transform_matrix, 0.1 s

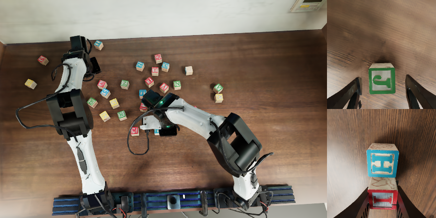R 273 13 38, -1 -1 -100, 100 2 -1, 30. L 562 350 29, 35 15 -92, 40 -92 0, 57. Camera 22 31 908, 36 -1 -93, -4 -100 -1
right matrix: -0.017 1.000 -0.012 0.273 1.000 0.017 -0.011 0.013 -0.011 -0.012 -1.000 0.038; gripper: 0.030
left matrix: 0.847 0.400 0.350 0.562 0.371 -0.916 0.151 0.350 0.382 0.002 -0.924 0.029; gripper: 0.057

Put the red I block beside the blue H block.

right matrix: -0.015 1.000 -0.009 0.273 1.000 0.015 -0.010 0.016 -0.010 -0.010 -1.000 0.030; gripper: 0.014
left matrix: 0.842 0.400 0.361 0.569 0.368 -0.916 0.158 0.352 0.394 0.000 -0.919 0.025; gripper: 0.058
